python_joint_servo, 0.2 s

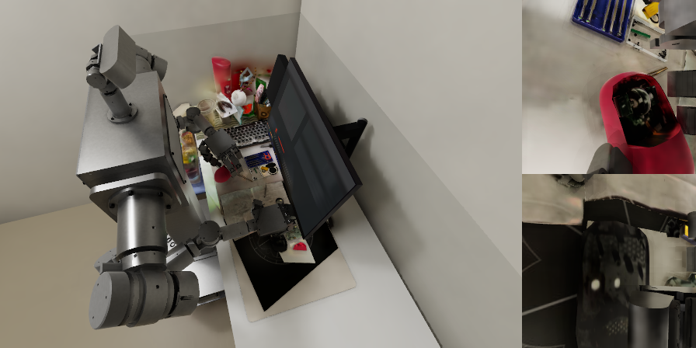R joints -137 118 -136 112 54 21 80, 354 -139 28, 9 26 -96, -89 46 4, 84, tips -59 -46 148, -84 -142 146, -60 -160 144, -6 -90 64. L joints -52 -90 -103 121 -94 -78 -75, 223 139 72, -7 -5 -100, 74 -67 -1, 48, tips -57 82 129, -68 144 127, -40 155 127, -11 105 32. Camera 181 -537 973, 16 55 -82, 96 -28 0
right.servo_j([-2.387, 2.067, -2.380, 1.950, 0.943, 0.365, 1.392])
right.gripper.move(0.084)
right.move_thumb(-0.059, -0.046, 0.148)
right.move_index(-0.084, -0.142, 0.146)
right.move_middle(-0.060, -0.160, 0.144)
right.move_ring(-0.006, -0.090, 0.064)
left.servo_j([-0.903, -1.567, -1.797, 2.120, -1.644, -1.359, -1.308])
left.gripper.move(0.048)
left.move_thumb(-0.057, 0.082, 0.129)
left.move_index(-0.068, 0.144, 0.127)
left.move_middle(-0.040, 0.155, 0.127)
left.move_ring(-0.011, 0.105, 0.032)

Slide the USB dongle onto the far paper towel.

right.servo_j([-2.369, 2.041, -2.402, 1.938, 0.971, 0.413, 1.386])
right.gripper.move(0.087)
right.move_middle(-0.060, -0.160, 0.143)
left.gripper.move(0.047)
